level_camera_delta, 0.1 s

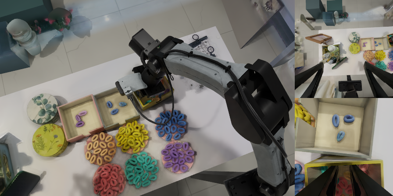R -29 734 244, -38 90 -19, -48 -2 88, 29. L -377 440 -1, -16 88 45, 95 1 32, 98. Camera 759, 0 96 29, 100 0 0

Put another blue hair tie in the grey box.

R501503500499500500501 L500500500500500500501
